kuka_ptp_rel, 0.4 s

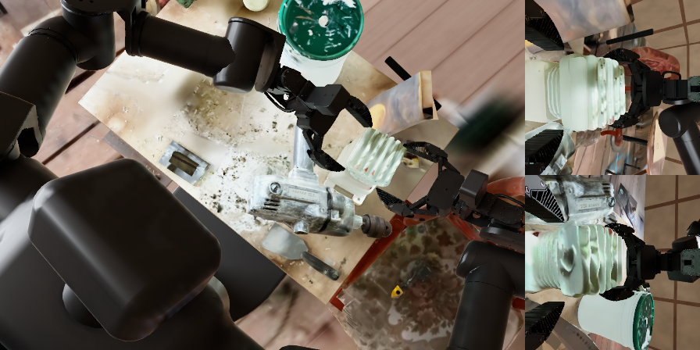R joints -38 -56 52 -71 -40 -17 78, 427 -217 183, -8 89 -44, 100 9 1, 105. L joints -61 31 -84 -97 50 20 -19, 419 -151 179, 8 -87 -49, -100 -9 0, 105. Camera 160 -88 1017, 10 8 -99, 62 -78 0

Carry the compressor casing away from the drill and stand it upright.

R: PTP_REL {A1 -0.68, A2 1.45, A3 0.40, A4 2.07, A5 0.80, A6 -1.00, A7 2.17}
R: GRIP(104.8)
L: PTP_REL {A1 1.46, A2 0.40, A3 -0.08, A4 -1.76, A5 0.09, A6 0.09, A7 3.63}
